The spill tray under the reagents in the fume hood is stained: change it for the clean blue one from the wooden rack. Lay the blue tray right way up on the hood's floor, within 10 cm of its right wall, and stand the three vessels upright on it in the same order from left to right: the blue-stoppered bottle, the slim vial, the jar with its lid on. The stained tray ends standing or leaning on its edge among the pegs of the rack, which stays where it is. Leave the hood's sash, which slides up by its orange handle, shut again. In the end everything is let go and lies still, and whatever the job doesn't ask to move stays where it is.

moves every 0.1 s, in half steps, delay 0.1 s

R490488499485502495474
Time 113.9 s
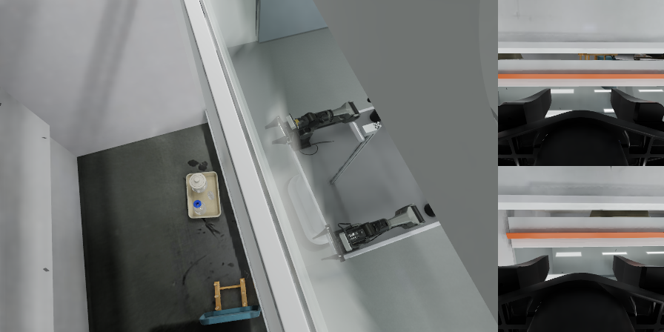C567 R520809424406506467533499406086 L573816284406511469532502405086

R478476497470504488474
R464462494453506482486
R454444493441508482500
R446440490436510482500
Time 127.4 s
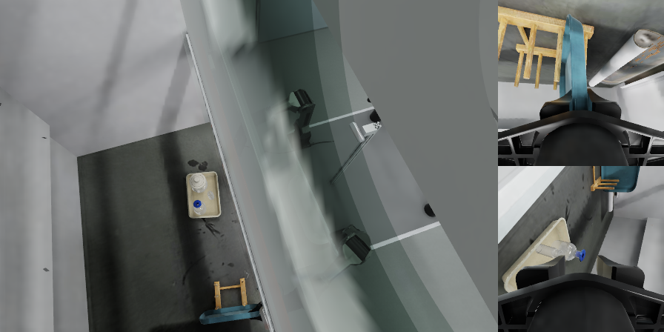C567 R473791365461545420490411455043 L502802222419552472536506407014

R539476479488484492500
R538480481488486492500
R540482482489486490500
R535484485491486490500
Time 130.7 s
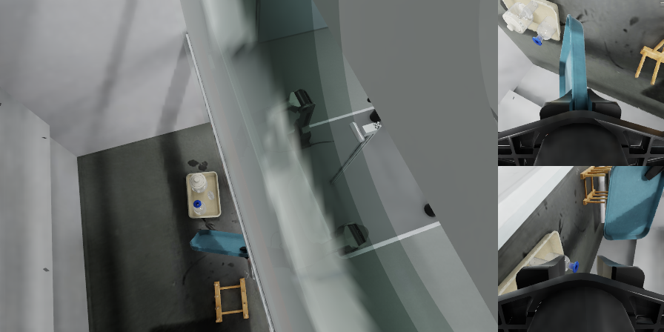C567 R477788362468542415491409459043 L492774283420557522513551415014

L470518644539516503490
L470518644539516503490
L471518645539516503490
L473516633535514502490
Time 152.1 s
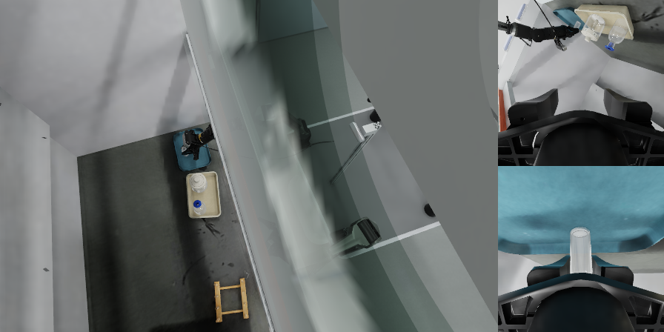C567 R411822408421559485519500402026 L503773301425516564450549429066

R504506501
R502506501
R502504501
R502504501
R502504501
R502504501
R503504499
R503504499
R502504501
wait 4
R500502500500500500516
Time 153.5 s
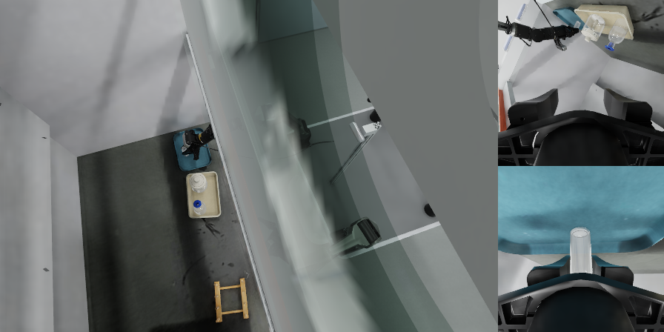C567 R411822408421560485519501402026 L503773301425516564450549429066

R500502500500500500516
R498498499499500502510
R491478497497500508500
R489470496497500509500
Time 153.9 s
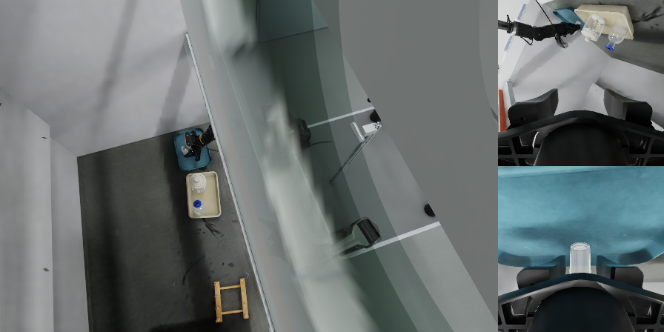C567 R413827408424564486519501402041 L503773301425516564450549429066

R491472497497500509500
R508462501499500510500
R530452506499500508500
R556444511
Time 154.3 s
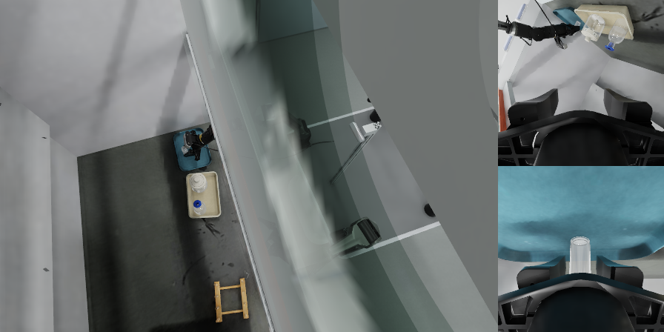C567 R413824408422562486519501402041 L503773301425516564450549429066

R571440514
R579448485499492502540
R584458453500486500540
R582474416500478500530
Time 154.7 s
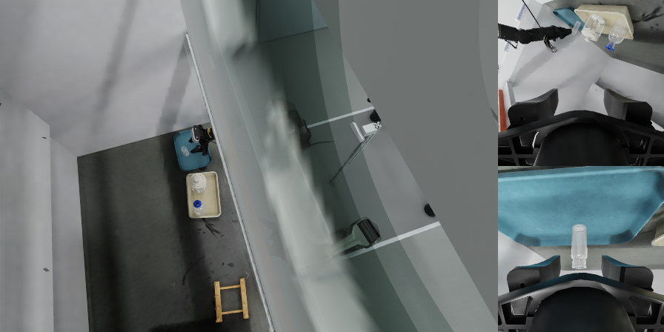C567 R425813409421560484520501402065 L503773301425516564450549429066

R576486395501476498511
R572494389501474498500
R571498391501474496500
R571502393501476496500
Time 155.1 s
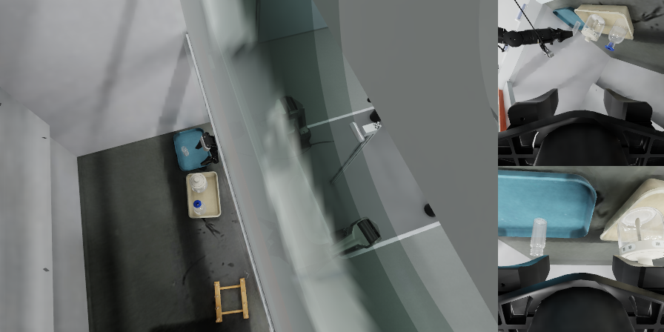C567 R438806389424558472536501407085 L503773301425516564450549429066

R572502394502476494500
R543522411502482494500
R512538428503486492500
R495538460504494495500
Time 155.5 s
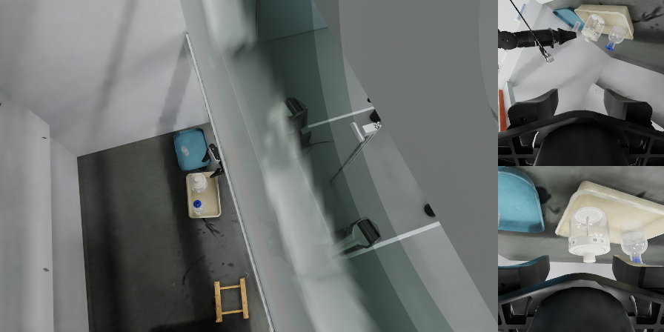C567 R447804374427557462546500411085 L503773301425516564450549429066

R491534482504498495500
R496528494
R494520498
R494520498
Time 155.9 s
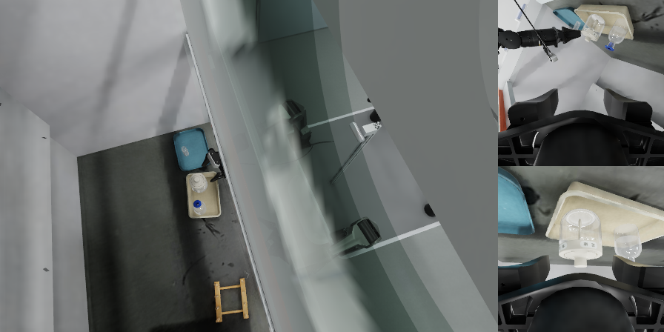C567 R447807371428558461548501412085 L503773301425516564450549429066

R496520499
R498518499
R498512499
R500506500
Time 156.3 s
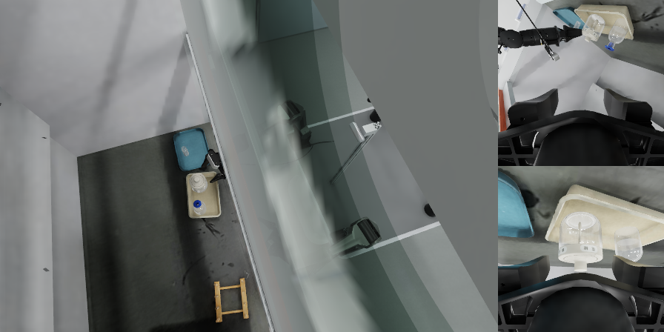C567 R446809370429559462548501412085 L503773301425516564450549429066

hold
hold
hold
R482512490
R462524481
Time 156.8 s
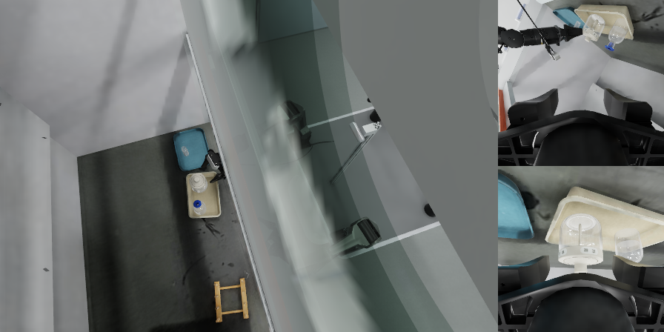C567 R445809370429559462548501412085 L503773301425516564450549429066

R455534476
R459536477
R464530481
R466522482
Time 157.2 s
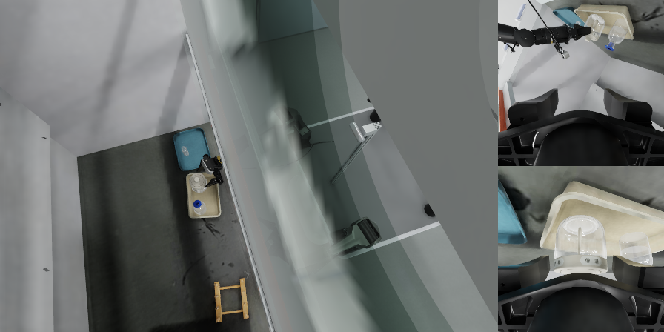C567 R439816366430561462548501412085 L503773301425516564450549429066

R466520482
R466518482
R477506488
R489494496
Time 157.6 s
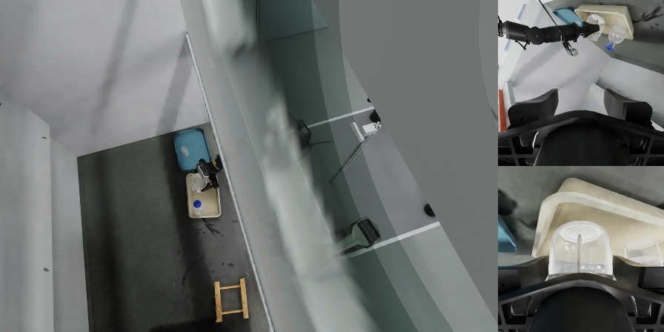C567 R434823363431562463548501412085 L503773301425516564450549429066

R496484499
R498480499
R498480499
R497480501
R497480501
R497482501
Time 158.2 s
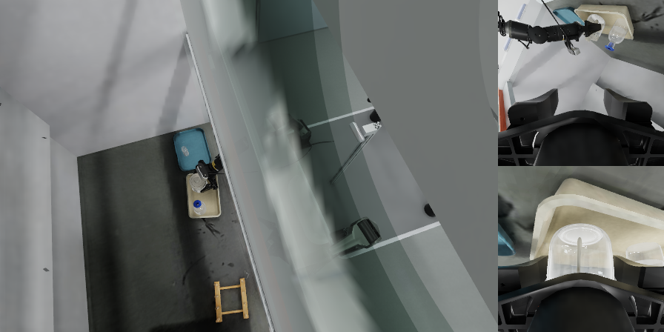C567 R433823363431562463548501412085 L503773301425516564450549429066

R497484501
R497488501
R499494502
hold
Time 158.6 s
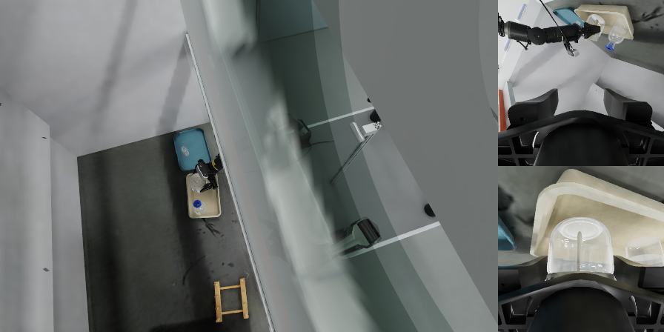C567 R433821363430560462548501412085 L503773301425516564450549429066

hold
hold
hold
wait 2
R500504500499500497460
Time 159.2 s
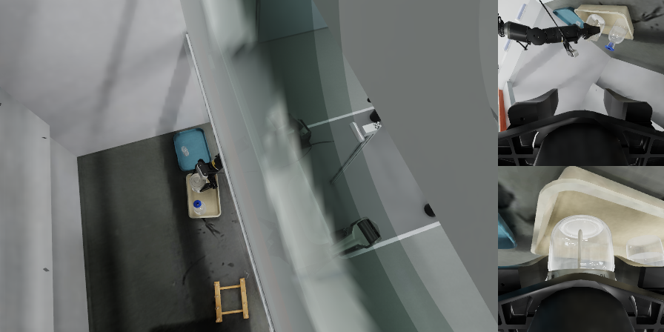C567 R433820363429560462548501412085 L503773301425516564450549429066

R500502500499500497460
R500502500500500500460
R500502500500502500460
R500502500500500500460
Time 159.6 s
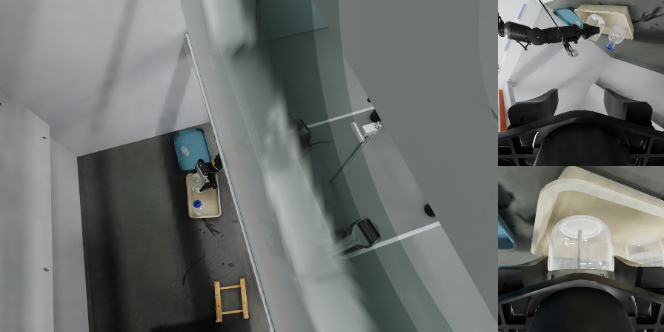C567 R433820363430560462548500412081 L503773301425516564450549429066

R500470500
R501440498
R500396500
R498362499
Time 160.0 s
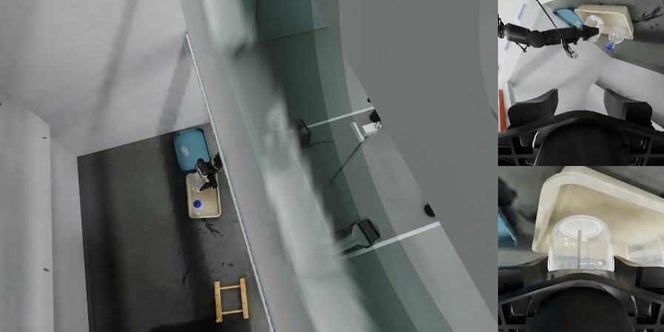C567 R433817363431562463548500412081 L503773301425516564450549429066

R493360527499508504490
R491374556499514504490
R484418596499524502490
R476450625499530502490
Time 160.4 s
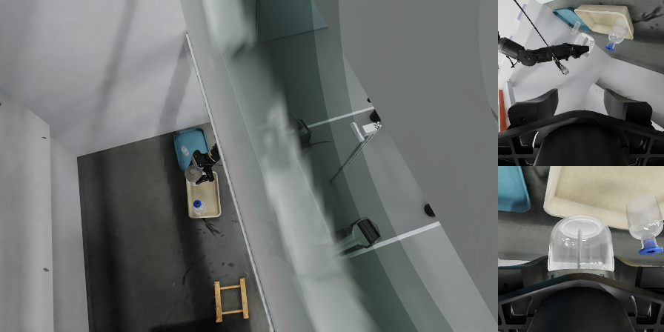C567 R431797369429561466543500410081 L503773301425516564450549429066

R472470638499532504490
R472482643501532503490
R471486640501532504490
R470486636500532506490
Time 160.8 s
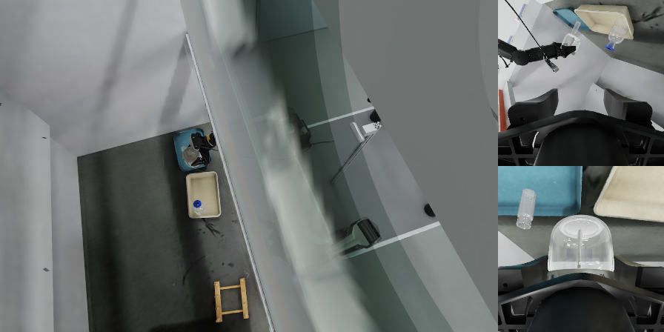C567 R427796390425563478528500404081 L503773301425516564450549429066

R471488634500532506490
R470492636500532506490
R472502630502530507490
R474510626502530507490
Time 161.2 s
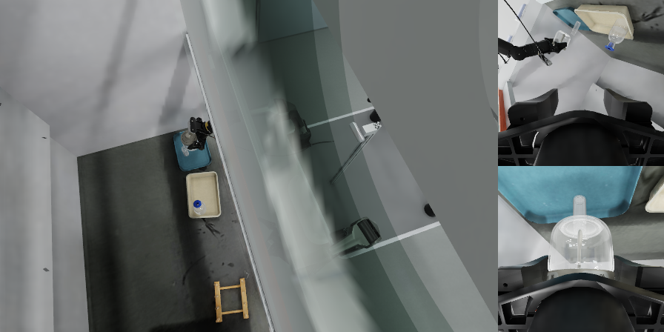C567 R423797415422563494507500400081 L503773301425516564450549429066

R479530592502522507490
R485546562502514507490
R490560528502506505490
R493564508502502505490
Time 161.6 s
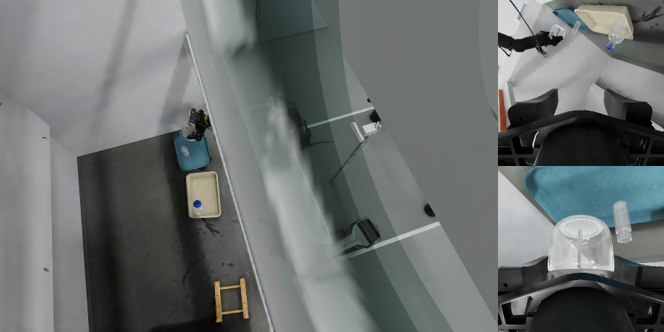C567 R421806428422562503496500400081 L503773301425516564450549429066

R493558502502500507490
R492558499502498507490
R492544497
R492532499
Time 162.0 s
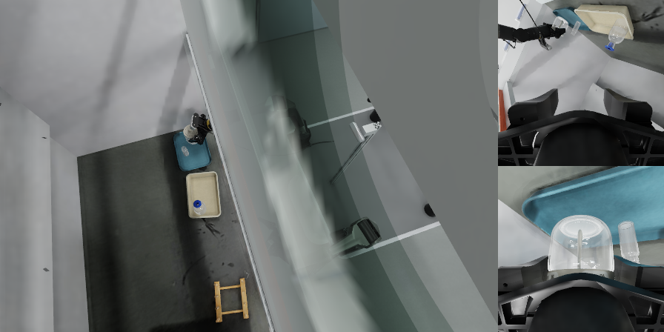C567 R422815428421561503496500400081 L503773301425516564450549429066

R494520500
R494516500
R496518501
R496520501
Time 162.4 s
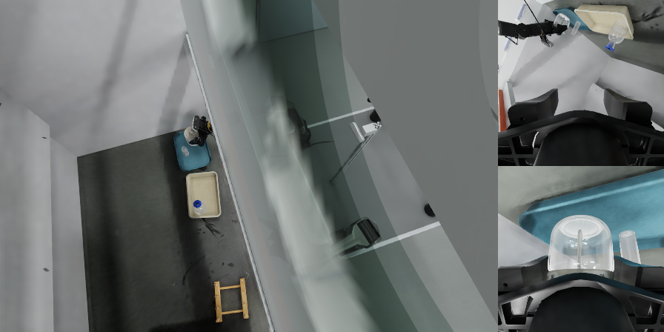C567 R421819428420560503496500400081 L503773301425516564450549429066

R496514501
R496508501
R496506501
R496508501
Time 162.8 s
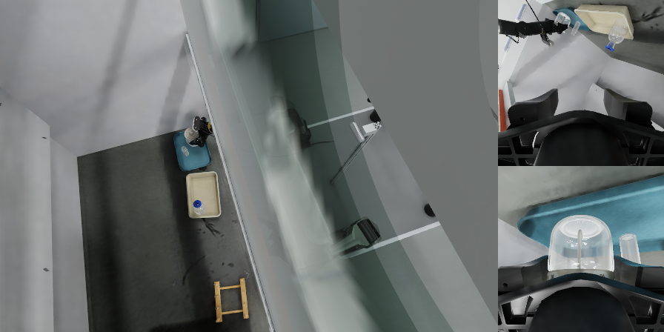C567 R421820428420560503496500400081 L503773301425516564450549429066

R496508501
R497506501
R499506502
R500506500
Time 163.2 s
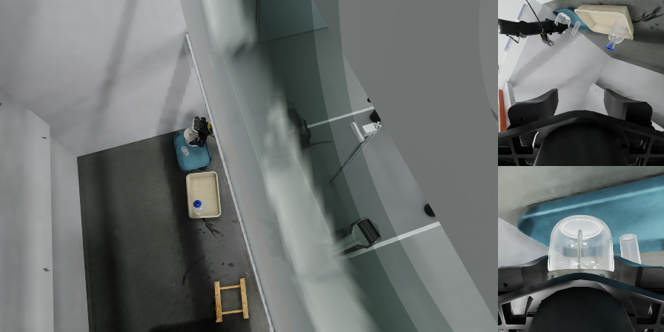C567 R421820428419559503497500400081 L503773301425516564450549429066

R500506500
R500506500
R500506500
R500506500
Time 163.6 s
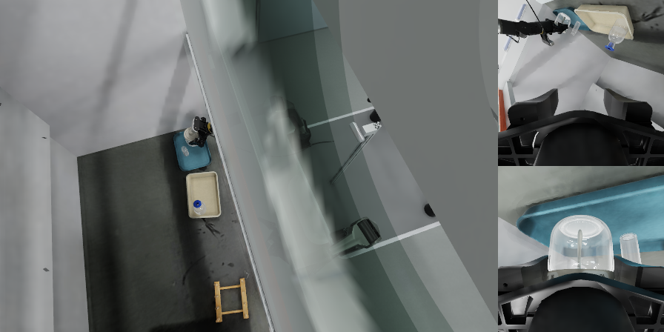C567 R421820428419559503497500400081 L503773301425516564450549429066

R500506500
R502504501
R502506501
R502504501
R502504501
R502504501
R502504501
R502504501
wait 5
R500502500501502498514
R500504500501502498506
R500504500501500498505
R501494498
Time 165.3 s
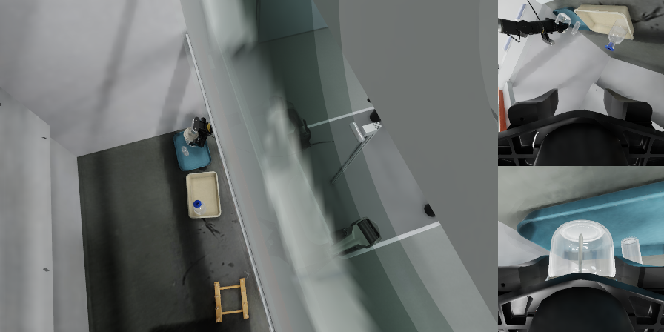C567 R421822429421561504496501400085 L503773301425516564450549429066

R499484497
R499484497
R520470498
R541454497
